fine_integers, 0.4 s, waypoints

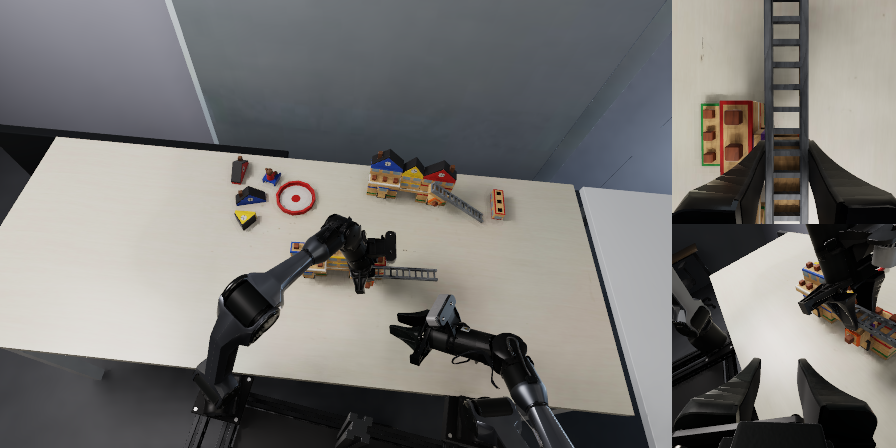R 149 -90 215, 31 86 -41, 81 -46 -37, 32. L 307 -24 125, 1 -34 -94, -100 -5 0, 31. Camera -120 43 1056, 51 3 -86, 10 -99 3
14938,-9026,21493,-19486,-8432,-9407,3210,30711,-2391,12473,20833,-19790,3655,3122

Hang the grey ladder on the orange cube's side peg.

14935,-9028,21477,-19486,-8433,-9401,3214,30720,-2391,12082,20786,-19838,3683,1997
